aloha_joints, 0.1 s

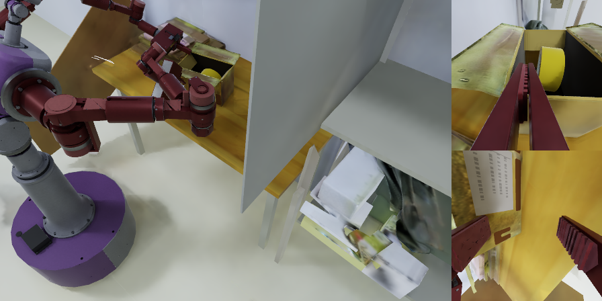R joints 30 44 4 -120 55 76 152, 619 -252 134, 59 12 -80, -77 -23 -60, 67. L joints -53 94 63 -53 113 43 116, 815 -114 170, 28 -91 -31, -96 -29 -1, 0. Base. Camera -81 -1124 1062, 48 42 -77, 65 -76 0
[-0.925, 1.637, 1.103, -0.934, 1.965, 0.746, 2.019, 0.00, 0.530, 0.770, 0.071, -2.091, 0.957, 1.328, 2.651, 0.73, 0.000, 0.000, 0.000]

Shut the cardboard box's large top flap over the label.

[-0.925, 1.637, 1.103, -0.934, 1.965, 0.746, 2.019, 0.00, 0.498, 0.725, 0.064, -2.126, 0.891, 1.249, 2.682, 0.73, 0.000, 0.000, 0.000]
